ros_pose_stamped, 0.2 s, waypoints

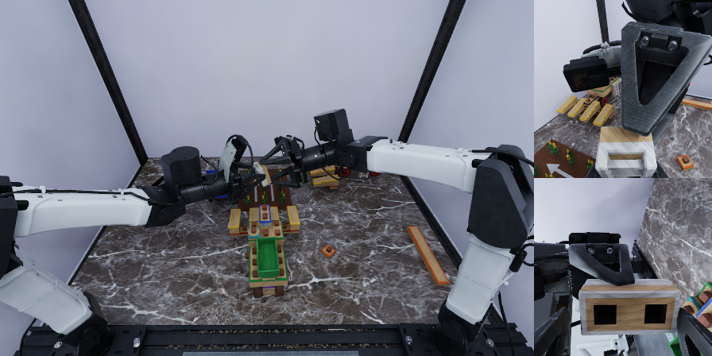R 300 5 276, -8 96 -27, 19 -25 -95, 75. L 296 30 271, 47 -88 -10, -88 -46 -4, 31. Camera -179 3 660, 76 1 -65, 0 -100 -1
right_pose: {position: {x: 0.2998, y: 0.0046, z: 0.2755}, orientation: {x: -0.791, y: -0.099, z: -0.024, w: 0.603}}
right_gripper: {position: 0.0750}
left_pose: {position: {x: 0.2960, y: 0.0302, z: 0.2709}, orientation: {x: 0.627, y: -0.394, z: 0.582, w: 0.336}}
left_gripper: {position: 0.0307}

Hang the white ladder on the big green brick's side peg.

right_pose: {position: {x: 0.2869, y: -0.0066, z: 0.2686}, orientation: {x: -0.843, y: -0.042, z: -0.007, w: 0.537}}
right_gripper: {position: 0.0753}
left_pose: {position: {x: 0.3295, y: 0.0978, z: 0.2591}, orientation: {x: 0.747, y: -0.342, z: 0.511, w: 0.254}}
left_gripper: {position: 0.0000}
